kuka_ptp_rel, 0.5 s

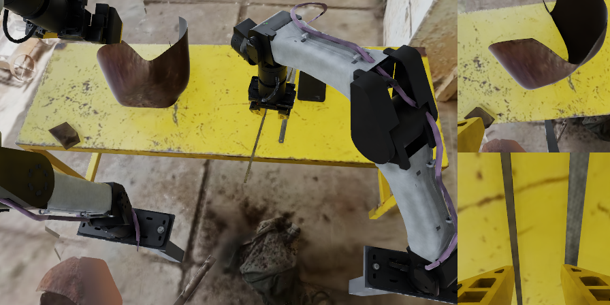R joints 47 135 116 -72 0 52, 308 21 38, -2 -2 -100, -9 -100 2, 35. L joints 12 78 97 -84 5 11, 275 355 294, 44 1 -90, 0 -100 -1, 94. Camera -108 -14 699, 41 16 -90, 18 -98 -9

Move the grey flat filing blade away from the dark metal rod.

R: PTP_REL {A1 -3.99, A2 1.49, A3 2.11, A4 -0.38, A5 -0.13, A6 -4.60}
R: GRIP(36.3)
